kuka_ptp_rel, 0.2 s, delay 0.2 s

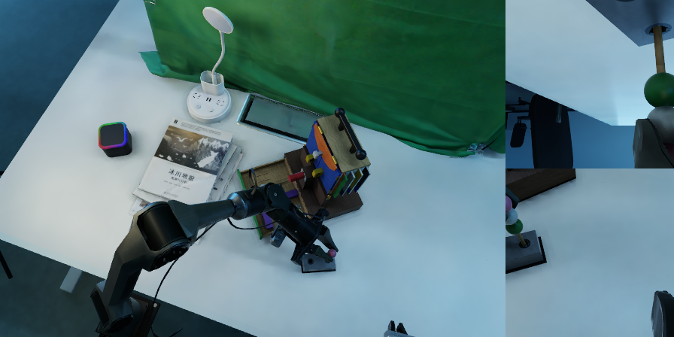R joints 9 16 -17 -4 41 5, 165 -280 162, 80 8 -60, 10 -100 0, 12. L joints -41 121 -82 -67 48 -71, 288 -117 95, -15 -80 -59, 98 -19 0, 20. Camera 31 -19 1020, 39 15 -91, 35 -94 0

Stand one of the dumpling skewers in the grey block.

R: GRIP(11.3)
L: PTP_REL {A1 0.06, A2 0.20, A3 0.34, A4 -0.45, A5 -0.16, A6 0.73}
L: GRIP(12.9)
